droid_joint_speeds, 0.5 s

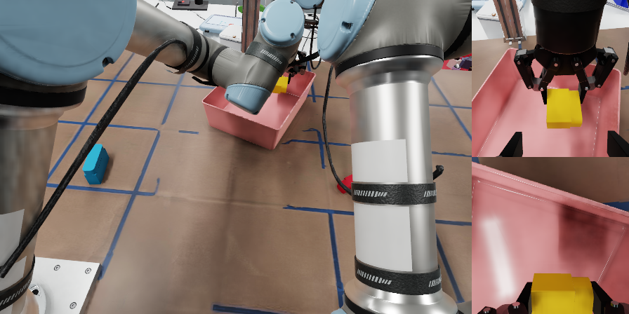R joints 99 -41 53 -94 -88 14, 729 -114 95, -17 2 -99, -10 -100 0, 56. L joints -124 -123 -94 -11 110 -20, 633 -97 182, 70 -7 -71, -10 -100 0, 80. Camera -88 -40 611, 67 5 -74, 9 -100 2

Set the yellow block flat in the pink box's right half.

[0.00, 0.05, 0.05, -0.11, 0.00, 0.00, 0.82, -0.01, 0.03, -0.02, -0.01, 0.01, -0.01, 0.08]
